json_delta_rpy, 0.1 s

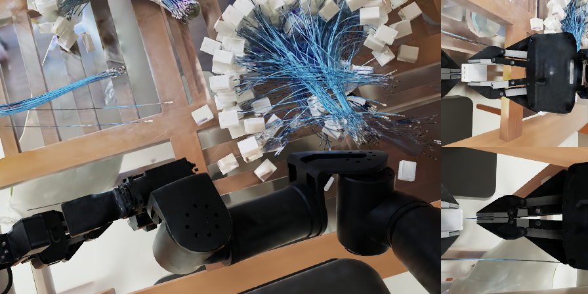R 281 144 20, -1 35 -94, 100 3 0, 24. L 278 202 27, 2 -82 -57, -100 -3 0, 1. Camera 191 16 909, 16 -6 -98, -32 -95 0

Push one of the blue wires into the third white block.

{"right": {"grip": 0.00}, "left": {"position": {"x": 0.1, "y": -0.6, "z": -0.2}, "grip": 0.00}}
